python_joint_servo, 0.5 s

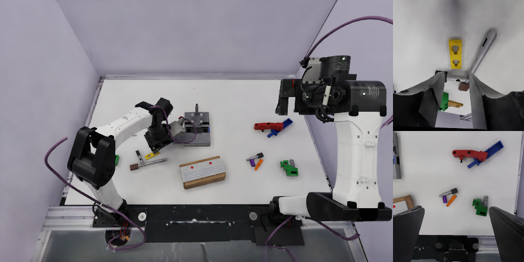R joints -1 80 111 -82 0 -3, 277 -307 343, 63 -1 -78, 0 -100 1, 90. L joints -27 103 74 -60 1 35, 275 191 62, 0 -1 -100, -88 -48 0, 38. Camera -109 13 853, 51 -1 -86, -1 -100 1
right.servo_j([-0.025, 1.388, 1.935, -1.431, -0.006, -0.052])
right.gripper.move(0.090)
left.servo_j([-0.474, 1.790, 1.287, -1.049, 0.010, 0.618])
left.gripper.move(0.038)

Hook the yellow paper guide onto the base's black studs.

left.servo_j([-0.458, 1.818, 1.188, -0.928, 0.002, 0.618])
